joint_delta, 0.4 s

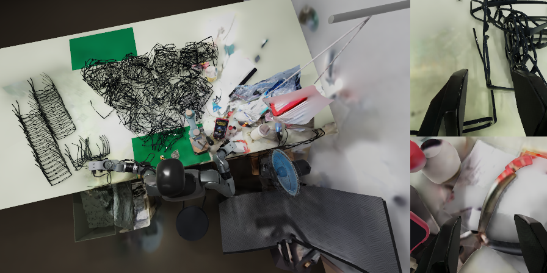R joints 17 -25 -9 -41 74 18 -70, 167 -314 54, 44 -60 -67, -86 -49 -13, 44. L joints -46 29 75 12 10 47 17, 182 544 87, 13 86 -49, 99 -12 5, 35. Camera 77 -130 1133, 16 -3 -99, -18 -98 0

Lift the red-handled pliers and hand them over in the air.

R336574480568485523288501 L500500500500500500500501
